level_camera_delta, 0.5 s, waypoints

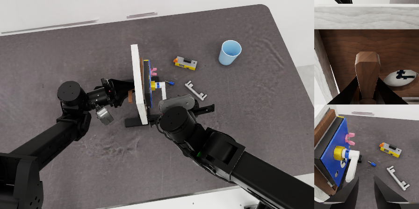R 48 541 219, -15 55 82, 98 -5 21, 19. L -78 574 276, 94 1 33, -1 100 -1, 17. Camera 747, -1 94 35, 100 1 0

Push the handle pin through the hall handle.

R519596590476427482504 L500500500500500500483
